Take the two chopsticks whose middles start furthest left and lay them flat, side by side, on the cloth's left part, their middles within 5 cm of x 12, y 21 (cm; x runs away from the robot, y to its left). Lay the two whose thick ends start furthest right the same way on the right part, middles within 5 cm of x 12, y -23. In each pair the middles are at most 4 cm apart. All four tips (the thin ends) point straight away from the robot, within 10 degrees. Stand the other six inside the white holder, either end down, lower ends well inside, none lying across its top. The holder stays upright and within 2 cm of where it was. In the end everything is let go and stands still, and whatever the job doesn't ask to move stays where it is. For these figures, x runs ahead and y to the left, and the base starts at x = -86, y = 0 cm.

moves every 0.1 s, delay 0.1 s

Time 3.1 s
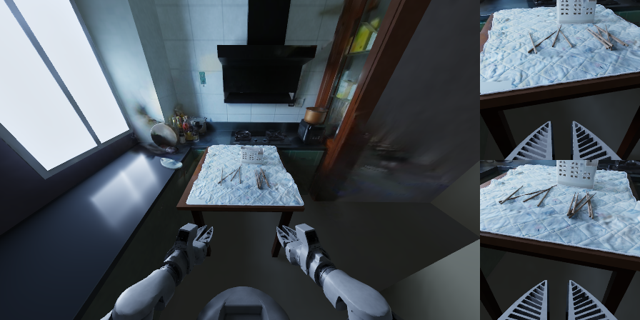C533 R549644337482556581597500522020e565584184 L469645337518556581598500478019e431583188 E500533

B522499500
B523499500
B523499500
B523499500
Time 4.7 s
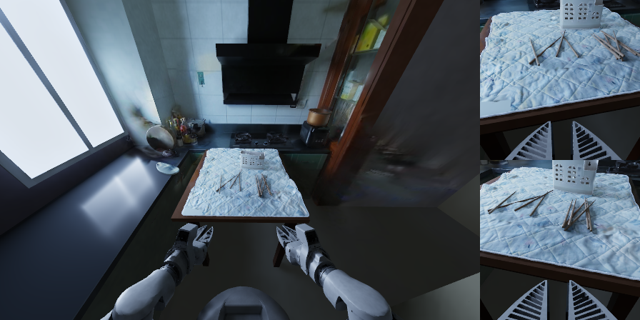C533 R546646333482556581598500522020e562586180 L467646333518556581597500478019e428585184 E500533

B522498500
B522498500
B522498500
B523498500
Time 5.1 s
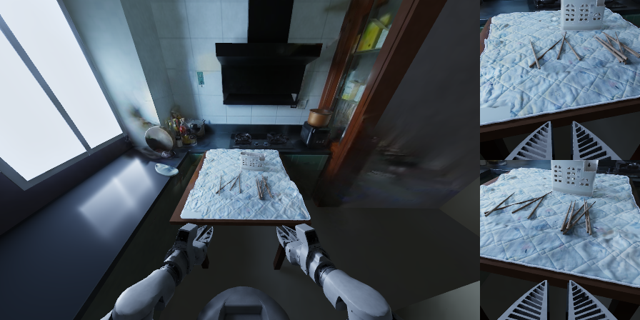C534 R546644334481556581597500523020e564584181 L467644333517556581598500479019e430583184 E500533

B523498500
B523498500
B523498500
B522498500
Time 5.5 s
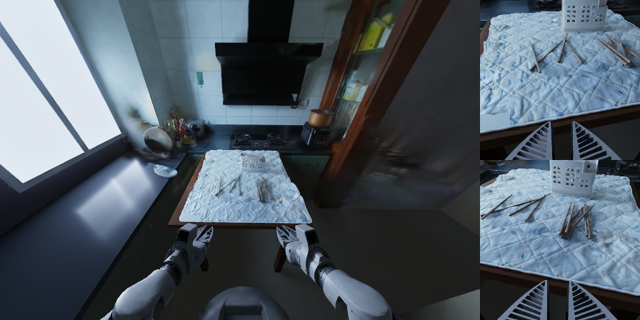C533 R545645330482556581597500522020e561584177 L466645330518556581598500478019e428583181 E500533

B522498500
B522498500
B522498500
B523498500
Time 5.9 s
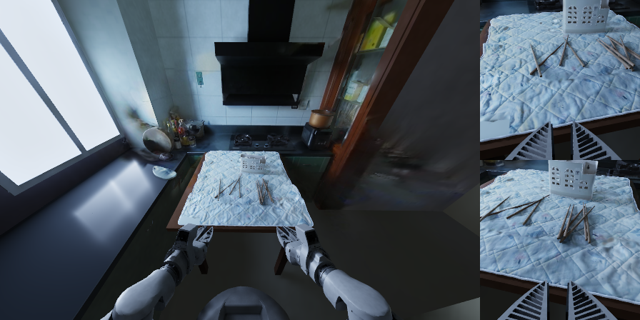C532 R547643339482556581598500522020e563583186 L468643339518556581597500478019e429581190 E500533

B523498500
B523498500
B523498500
B522498500
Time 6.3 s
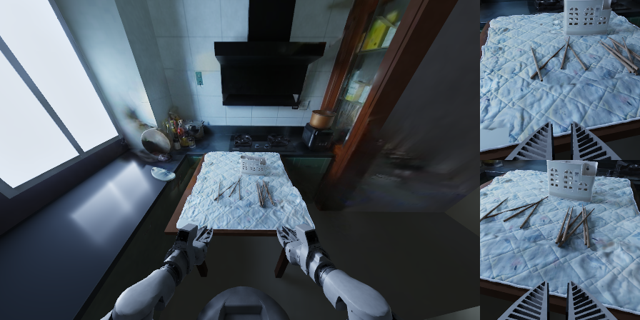C533 R545646334481556581597500523020e561585181 L466646334518556581598500478019e428584184 E500533

B522498500
B522498500
B522498500
B522498500
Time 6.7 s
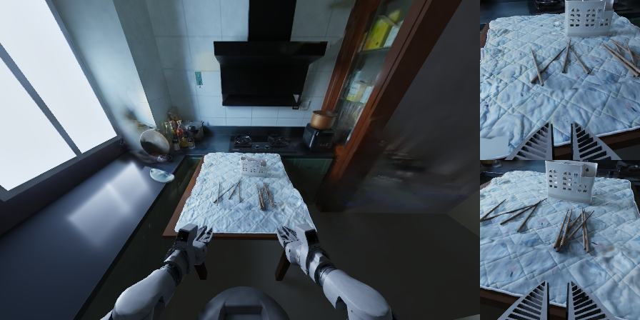C533 R545645332481556581597500522020e562585179 L466645332518556581598500478019e428584182 E500533

B523498500
B523498500
B523498500
B522498500
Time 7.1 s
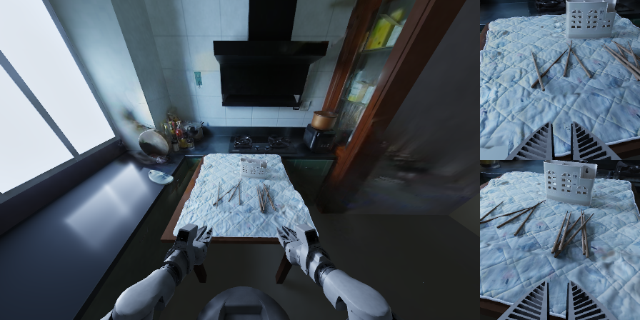C533 R545644332482556581598500522020e560584179 L466645332519556581597500477019e427583183 E500533

B522498500
B522498500
B522498500
B522498500
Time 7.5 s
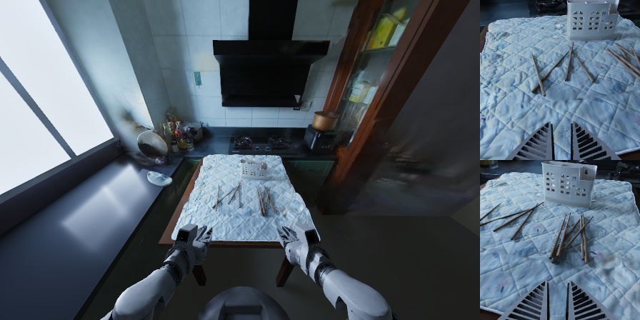C533 R546645336480556581597500524020e564585184 L466645335517556581598500479019e430584185 E500533

B523498500
B523498500
B523498500
B523498500
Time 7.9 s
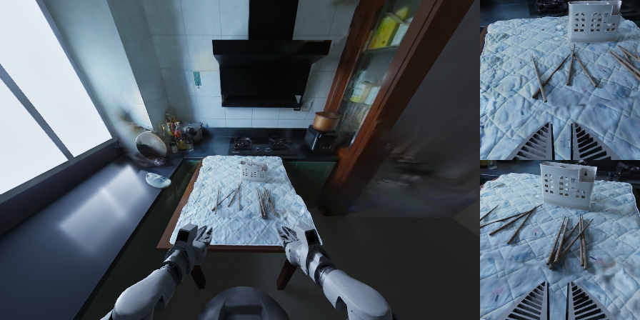C533 R544642336481556581597500522020e560582183 L465643336518556581598500478019e426581186 E500533

B522498500
B522498500
B522498500
B522498500
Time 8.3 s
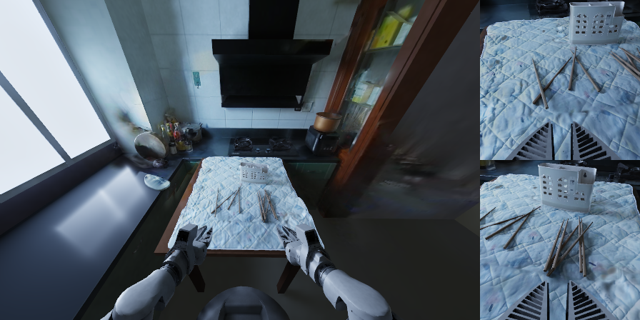C533 R545644333482556581598500522020e561584181 L466644334518556581597500478019e428583184 E500533

B522498500
B523498500
B523498500
B523498500
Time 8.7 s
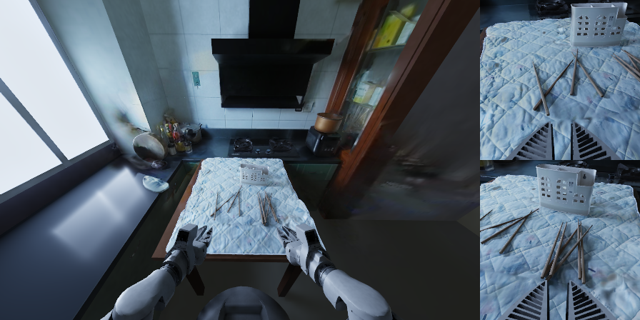C533 R547644335481556581597500523020e565583182 L468644334517556581598500479019e431582184 E500533

B523498500
B522498500
B522498500
B522498500
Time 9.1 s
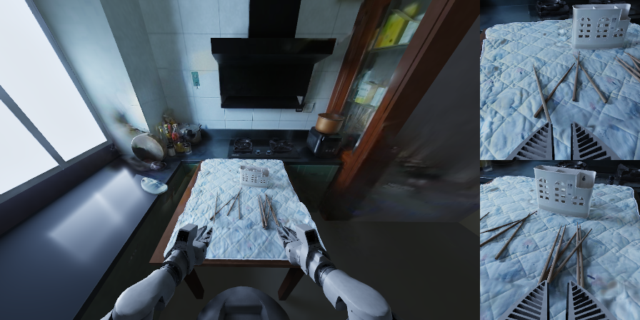C533 R544643331482556581597500522020e560582178 L465643331518556581598500478019e426581181 E500533

B522498500
B522498500
B523498500
B523498500
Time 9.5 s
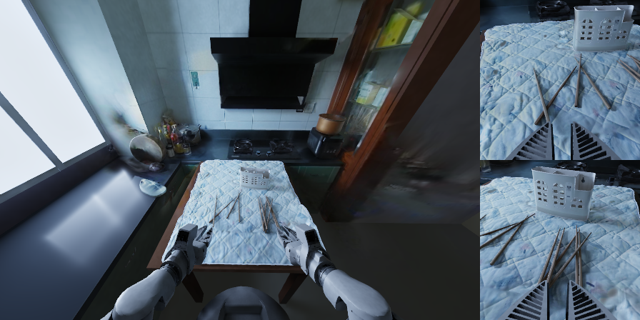C532 R546641335482556581598500522020e562581182 L466642335518556581597500478019e428580186 E500533

B523498500
B523498500
B522498500
B522498500
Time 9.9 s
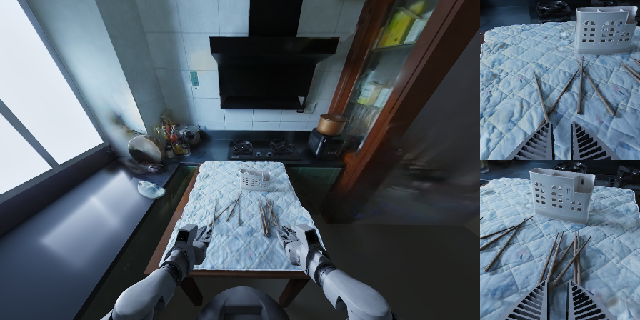C533 R544646334481556581597500522020e560585181 L464646334518556581598500478019e426584185 E500533

B522498500
B517498500
B513498500
B508498500
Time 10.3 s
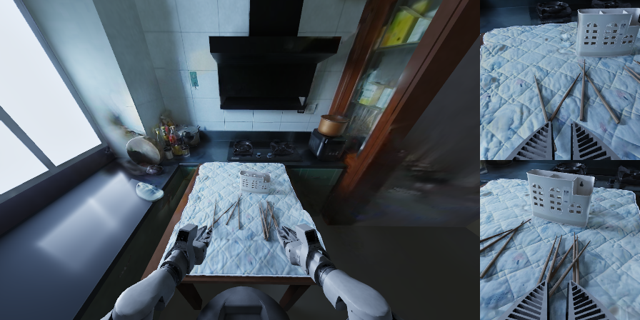C533 R544646333481556581597500523020e561585180 L465646332518556581598500479019e427584182 E500533

B505499500
hold
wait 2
L500504503499499499500e501505505
L502515511496496497500e505518517
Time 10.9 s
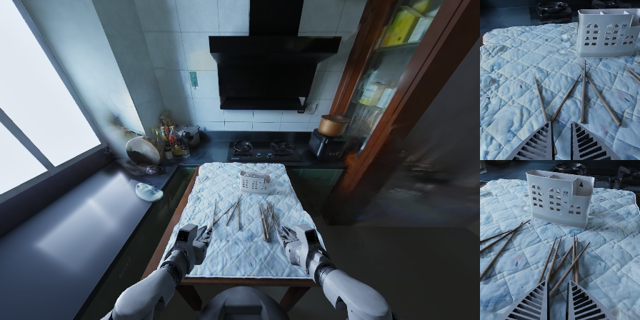C533 R545642330481556581597500523020e561582177 L466643330518556581598500478019e428582182 E500533

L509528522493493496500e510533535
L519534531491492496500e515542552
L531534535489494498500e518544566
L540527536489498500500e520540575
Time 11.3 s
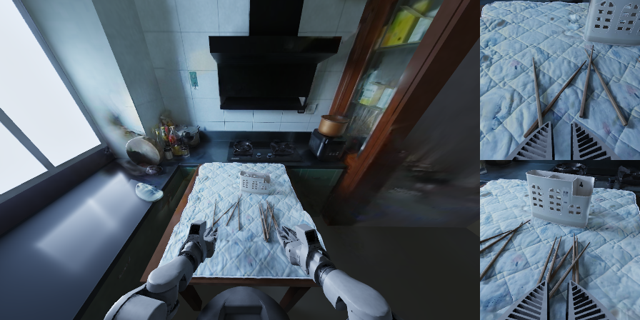C533 R545642330481556581597500523020e561582177 L471656337513565575599494488019e432593196 E500533

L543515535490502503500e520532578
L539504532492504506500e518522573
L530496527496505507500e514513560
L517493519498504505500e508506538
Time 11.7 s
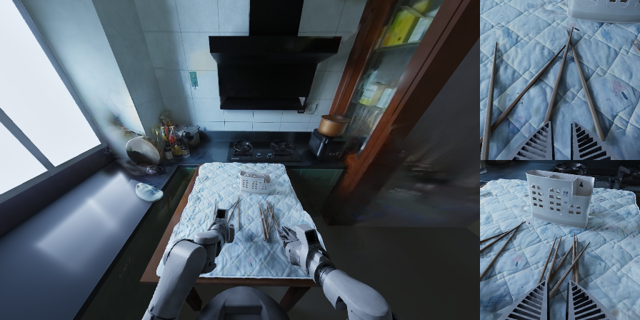C533 R545642330481556581597500523020e561582177 L487663348511576564599498486019e439604222 E500533

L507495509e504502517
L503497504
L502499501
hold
